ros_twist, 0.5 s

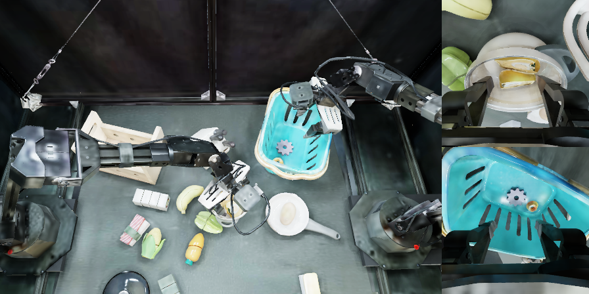R 258 -244 139, -3 36 -93, -99 -10 0, 61. L 72 -50 32, -29 -28 -92, 70 -71 -1, 61. Camera -160 -5 850, 44 -2 -90, -1 -100 1

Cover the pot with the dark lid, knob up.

right_twist: {linear: {x: 0.000, y: 0.000, z: 0.000}, angular: {x: 0.00, y: 0.00, z: 0.00}}
right_gripper: {position: 0.061}
left_twist: {linear: {x: 0.003, y: 0.005, z: 0.034}, angular: {x: 0.00, y: 0.00, z: 0.00}}
left_gripper: {position: 0.062}
